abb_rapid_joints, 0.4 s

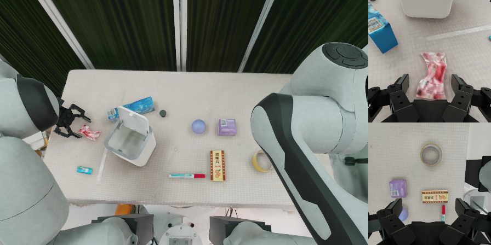R joints 0 -40 0 -154 1 111 45, 321 -243 297, -5 1 -100, -100 -1 5, 85. L joints 15 40 23 -109 -37 100 125, 418 440 22, -24 -67 -71, -94 33 0, 68. Camera 106 -3 880, 38 1 -92, 3 -100 1
T_ROB_R: MoveAbsJ [0.4,-39.6,0.0,-153.9,0.8,111.4,45.1], vmax, fine, tool0;
T_ROB_R: g_MoveTo 85.0;
T_ROB_L: MoveAbsJ [14.6,40.2,22.6,-108.8,-37.2,100.4,124.6], vmax, fine, tool0;
T_ROB_L: g_MoveTo 67.8;

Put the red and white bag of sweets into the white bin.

T_ROB_L: MoveAbsJ [14.0,38.9,22.7,-110.8,-37.3,102.0,124.9], vmax, fine, tool0;
T_ROB_L: g_MoveTo 68.0;
